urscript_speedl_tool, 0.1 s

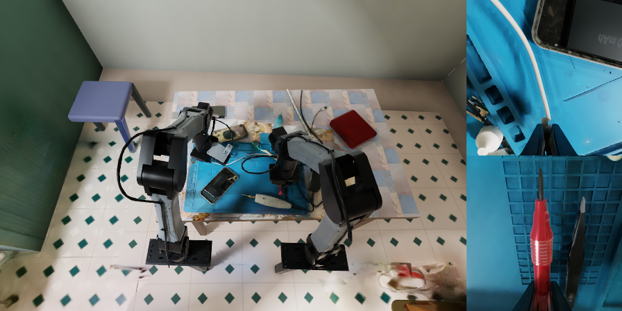R 170 835 326, 0 99 -15, 100 -1 -4, 10. L -95 828 429, 13 99 -8, -42 -1 -91, 8. Camera 865, 0 88 47, 100 1 0

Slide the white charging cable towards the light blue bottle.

speedl(in_tool([0.002, -0.010, -0.002, 0.05, 0.01, 0.00]), a=5) # right
rq_move(255) # right
speedl(in_tool([-0.001, 0.005, 0.005, -0.01, 0.02, -0.02]), a=5) # left
rq_move(255) # left
